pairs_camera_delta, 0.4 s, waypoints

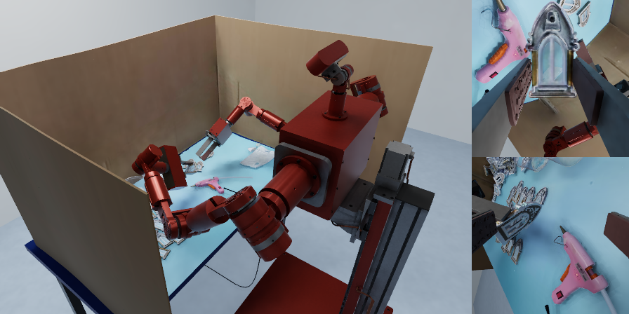R -147 -7 1428, -64 77 -8, 10 19 98, 94. L -182 46 1355, 44 4 90, -31 -93 19, 34. Camera 924, 0 -83 -56

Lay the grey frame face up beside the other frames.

R: position x=+6 y=-7 z=-19 rotation rx=-8.6 ry=-3.6 rz=+8.1 grip=-1 | L: position x=+13 y=-18 z=-7 rotation rx=+5.8 ry=+1.8 rz=-15.7 grip=-11
